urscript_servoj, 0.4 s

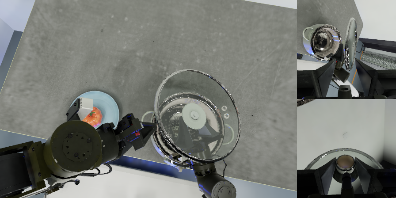R joints 50 62 15 63 21 -165, 266 -96 269, 86 45 24, -51 78 37, 45. L joints -57 80 108 -67 -1 -90, 200 8 385, 44 -64 -64, 36 -52 77, 46. Camera 168 -6 813, 23 5 -97, 19 -98 0
servoj([0.8718, 1.0803, 0.2645, 1.0992, 0.3668, -2.8744]) # right
rq_move(124) # right
servoj([-0.9975, 1.3924, 1.8882, -1.1637, -0.0259, -1.5753]) # left
rq_move(122) # left

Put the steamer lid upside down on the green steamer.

rq_move(255) # right
servoj([-1.0083, 1.4245, 1.8702, -1.1139, -0.0369, -1.5822]) # left
rq_move(109) # left
